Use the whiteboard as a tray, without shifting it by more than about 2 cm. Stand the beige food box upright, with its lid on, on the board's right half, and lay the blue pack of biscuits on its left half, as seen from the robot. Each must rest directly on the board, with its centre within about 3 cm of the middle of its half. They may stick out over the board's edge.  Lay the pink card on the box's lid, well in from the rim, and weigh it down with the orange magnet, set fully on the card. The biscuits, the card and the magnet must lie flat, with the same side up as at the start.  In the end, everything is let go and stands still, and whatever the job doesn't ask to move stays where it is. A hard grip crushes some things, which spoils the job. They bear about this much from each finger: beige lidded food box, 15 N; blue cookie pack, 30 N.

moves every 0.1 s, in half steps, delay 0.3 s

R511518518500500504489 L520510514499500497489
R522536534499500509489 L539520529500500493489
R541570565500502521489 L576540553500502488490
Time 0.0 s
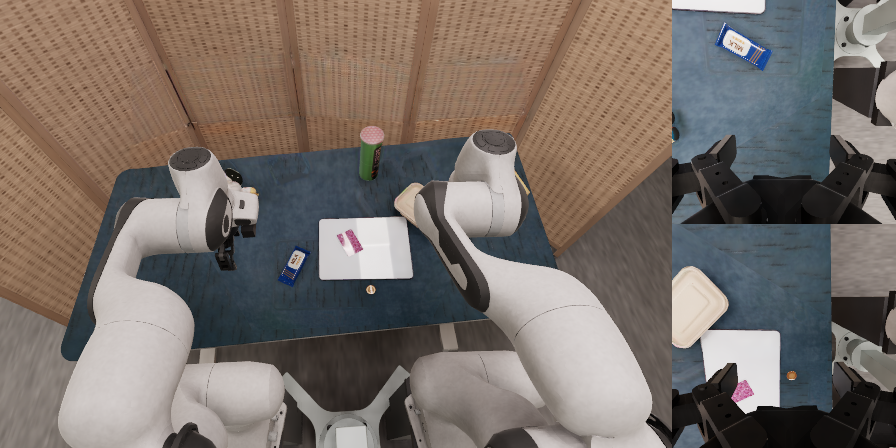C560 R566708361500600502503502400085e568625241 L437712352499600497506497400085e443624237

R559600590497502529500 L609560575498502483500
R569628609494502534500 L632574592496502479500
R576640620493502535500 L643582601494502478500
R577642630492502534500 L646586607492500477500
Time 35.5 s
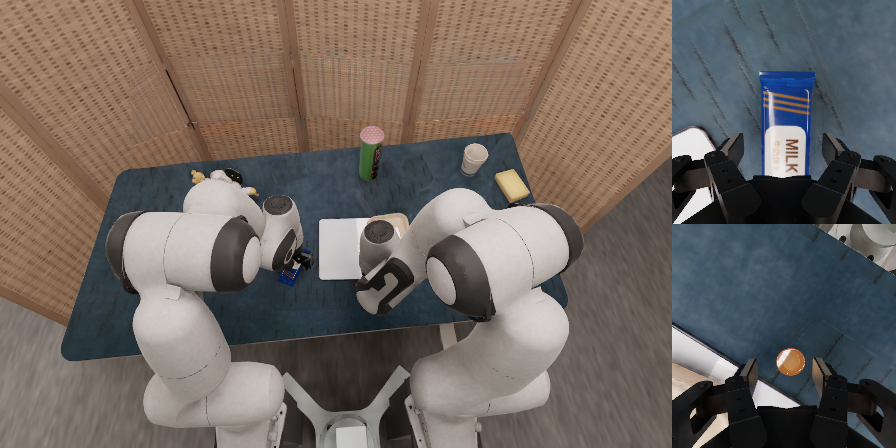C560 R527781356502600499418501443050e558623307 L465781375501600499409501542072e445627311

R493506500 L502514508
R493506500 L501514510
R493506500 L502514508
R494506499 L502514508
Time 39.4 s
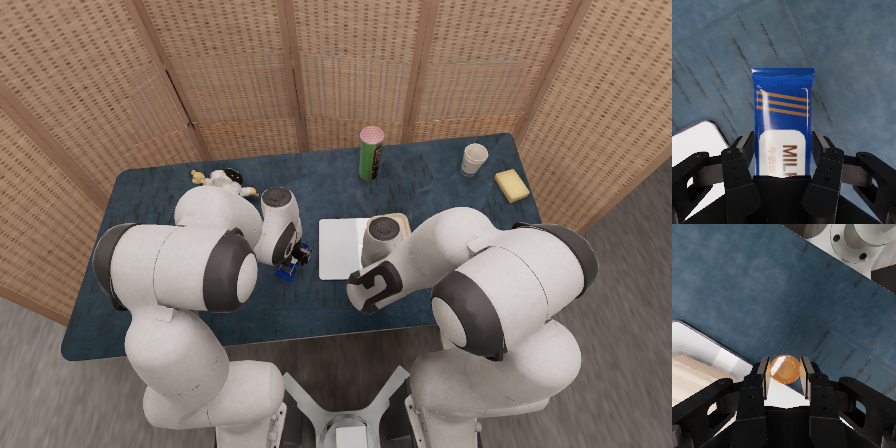C560 R526772355500600500418500443027e557619294 L465772375500600499409500542053e445623303

R497500505 L501498505
R497500505 L501498505
R498500503 L501500505
hold
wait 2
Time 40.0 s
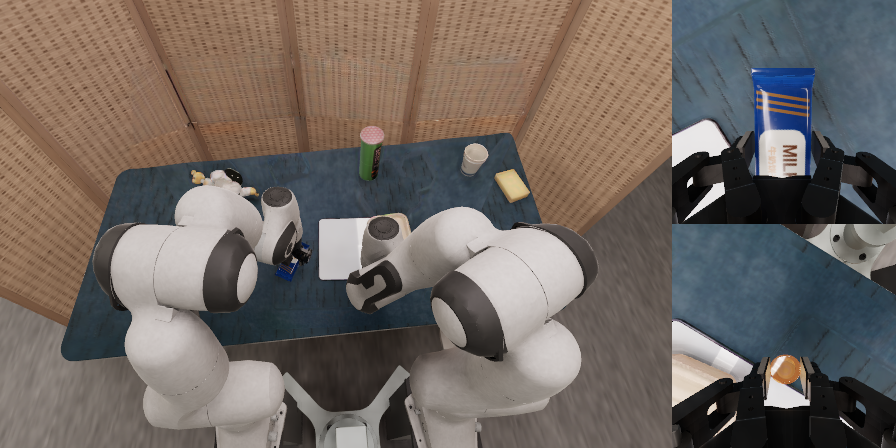C560 R526772355500600500418500443027e557619294 L465772376500600500409500542053e445623303

hold
R505482515 L525504510500492500500
R514458529 L546504520500484500500
R533438570 L591508539500468500500
R552422606 L628514551499456502500
R572434639 L654522561497450501500
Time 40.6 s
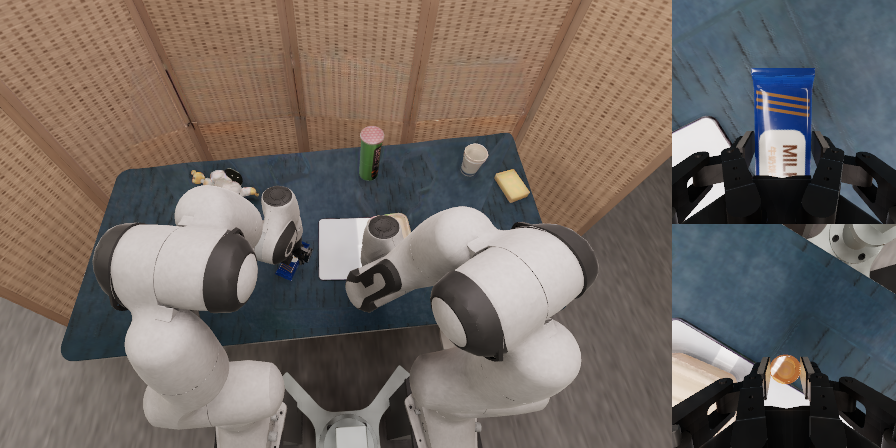C560 R526772356499600499418499443027e558619294 L466771377500600500409500541053e446623303

R583452656 L662530568496448502500
R582482651 L644542567495450504500
R571510640 L621550567495454504500
R548540601 L574562552497466505500
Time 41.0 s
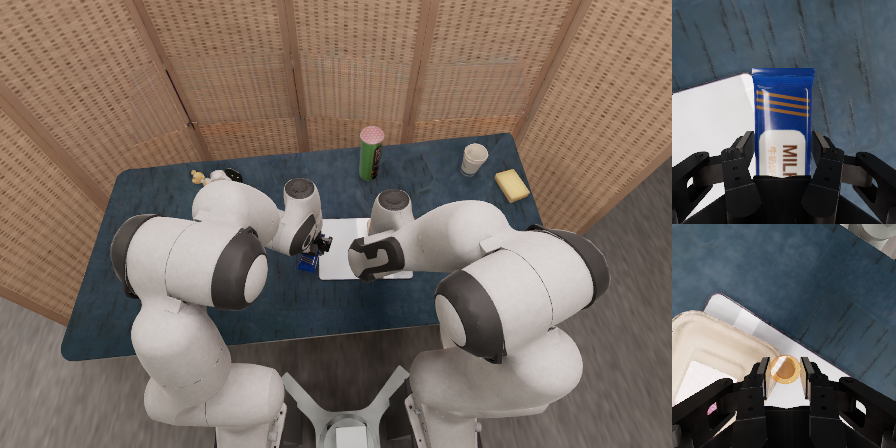C560 R530764368498600499418498443027e559619292 L480770382502600502403501525053e449625306

R526558568 L536570537498478508500
R510558536 L507566525498488508500
R501546519 L494558515500494507500
R499530513 L493544512501496505500
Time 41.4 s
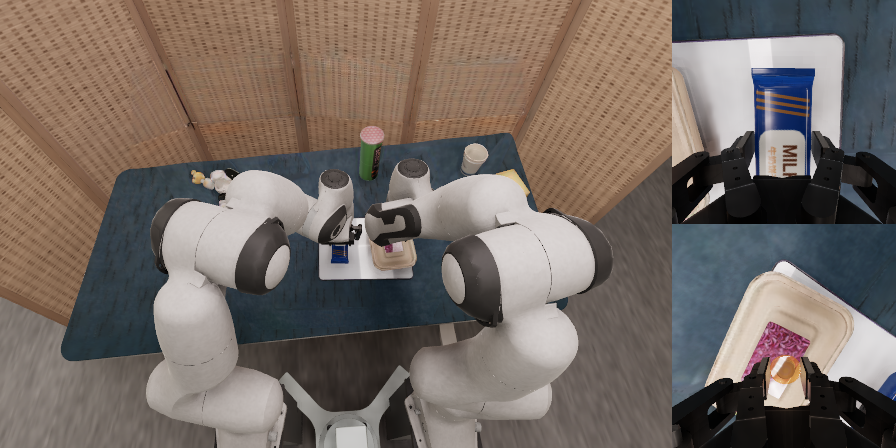C560 R543761389498600500417499444027e564622303 L502773390503600500400503501053e456632316

R500518512506500494490 L496534511503498506500
R500508512507500495490 L499526509503498506500
R500502512507502495490 L501520510504498505500
R500500512507502495490 L501518510504498505500
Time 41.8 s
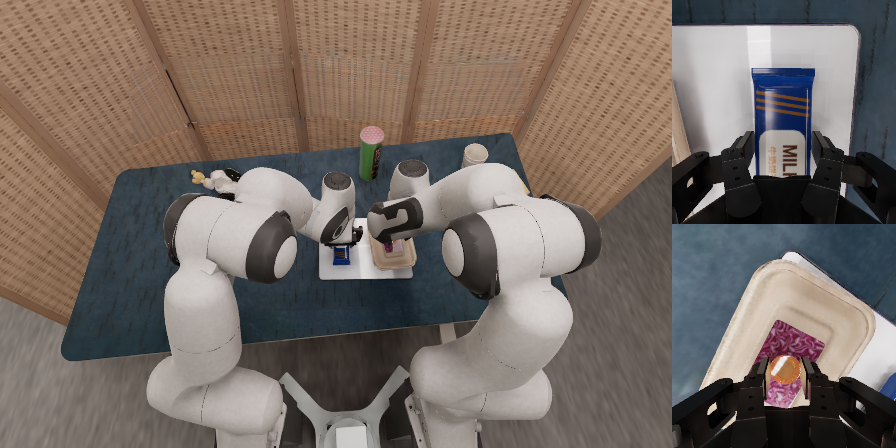C560 R544769391498600497418496443027e566625312 L502780391502600498400502499053e458636321

R500500512507502495490 L501518510504498505500
R498500511507502495490 L501518510504498505500
R498500511506502497490 L501518510504498505500
R498500508 L500518507504498505500
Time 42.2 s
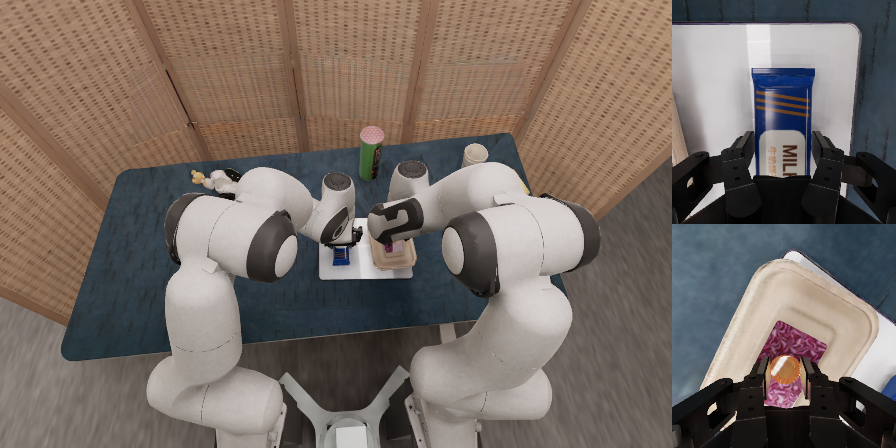C560 R544769391498600497418497443027e566625313 L502780391502600498400502499053e458636322

L501514505
L501508503
hold
L499496502
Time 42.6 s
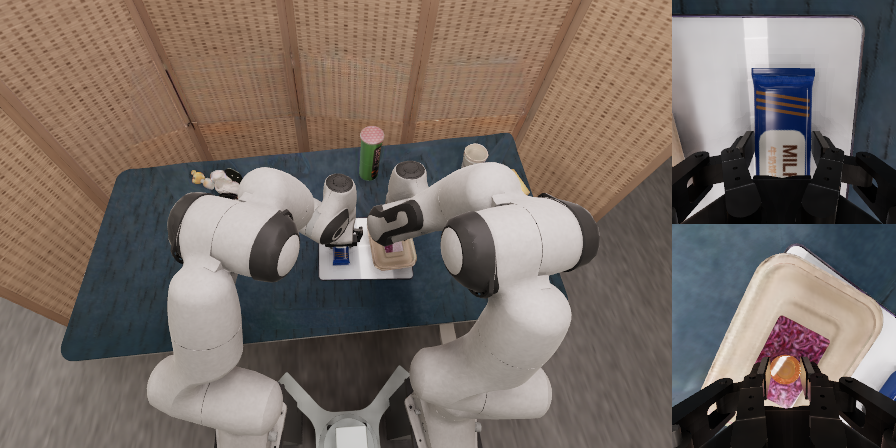C560 R543769393499600499418499443027e566626313 L502782392500600499400500498053e459637323

L497494501
L498496499
L499496497
L498496496
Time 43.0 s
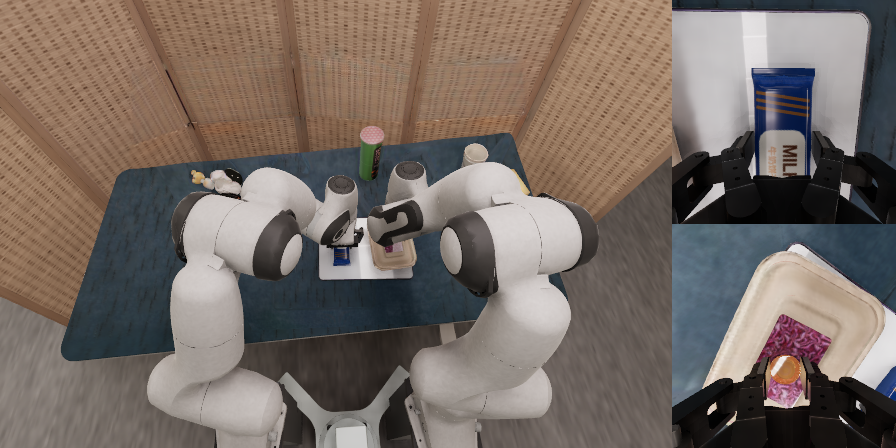C560 R544769393500600500417500443027e566626313 L503783392500600500400500498053e460638324

L498496496
L498496496
L498496496
L498496496
R501500498500498500517 L498496496500500500513
R501500498500498500517 L498496496500500500513
R501478498500498500517 L498474496500500500512
R501456498500498500509 L498452496
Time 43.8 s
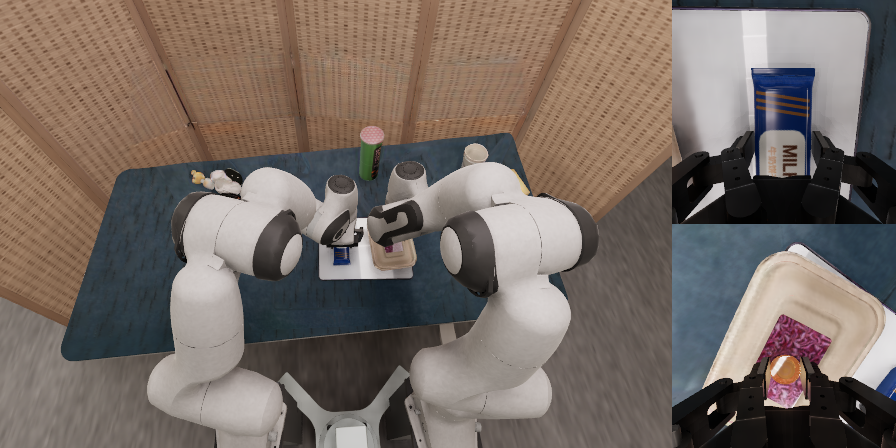C560 R544769393500600500417500444027e566626313 L503783393500600500400500498053e460638324

R501416498500498500540 L499414495
R500380496498498499540 L497384489
R500356493498500499540 L496368486496500500520
R501346491498500499534 L495362481495498497520
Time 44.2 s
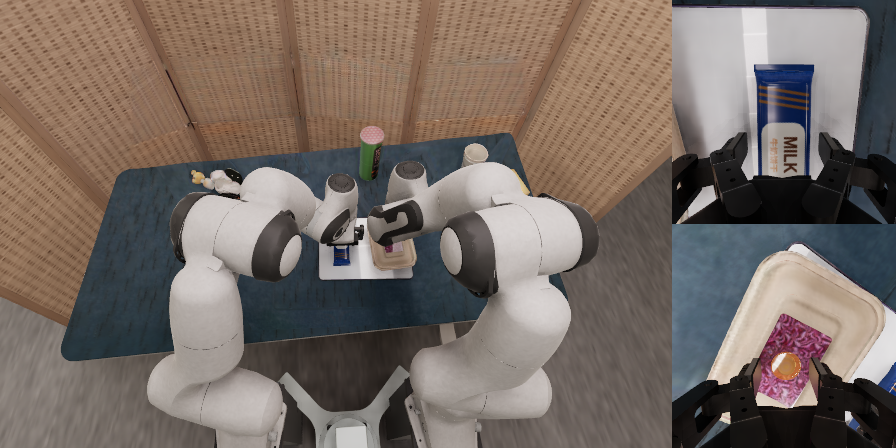C560 R544768393500600500418500443044e566625312 L503780394500600501400500498065e459637322

R500368488497498501522 L494386478495500497519
R499394486497498501511 L494414478493502496507
R497436485 L495454476493504496500
R495466485495498504500 L497484477491504495500
